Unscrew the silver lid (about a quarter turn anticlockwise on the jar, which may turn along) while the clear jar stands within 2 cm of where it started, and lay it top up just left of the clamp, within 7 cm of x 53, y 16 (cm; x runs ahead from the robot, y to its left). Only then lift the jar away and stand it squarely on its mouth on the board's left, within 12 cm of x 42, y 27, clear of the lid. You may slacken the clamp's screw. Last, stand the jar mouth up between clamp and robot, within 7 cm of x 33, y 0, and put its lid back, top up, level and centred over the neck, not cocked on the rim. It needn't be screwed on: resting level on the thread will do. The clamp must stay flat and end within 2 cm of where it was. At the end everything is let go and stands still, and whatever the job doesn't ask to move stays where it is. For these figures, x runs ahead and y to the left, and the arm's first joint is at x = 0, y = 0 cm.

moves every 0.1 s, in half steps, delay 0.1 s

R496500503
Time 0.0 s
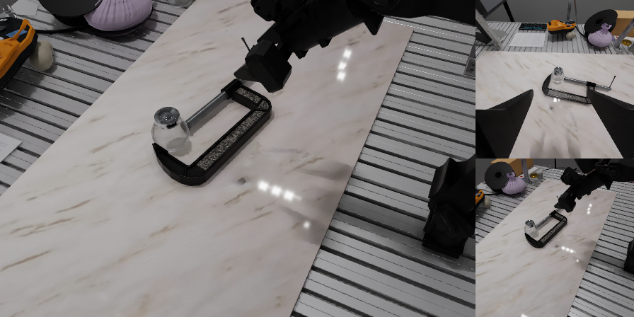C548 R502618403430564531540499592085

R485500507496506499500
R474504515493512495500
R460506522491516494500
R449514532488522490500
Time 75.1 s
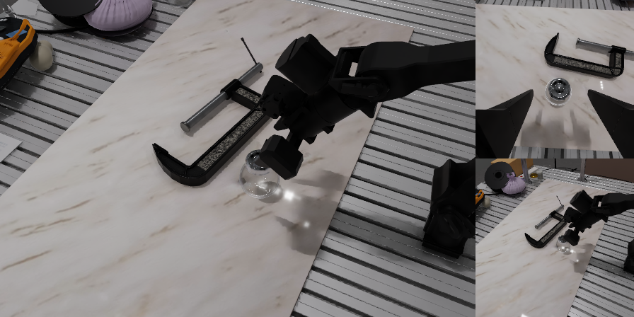C548 R509656392442578525538499592085

hold
hold
hold
hold
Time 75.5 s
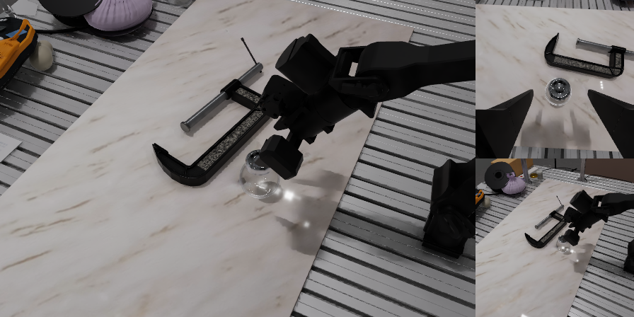C548 R509656392442578525538499592085

done
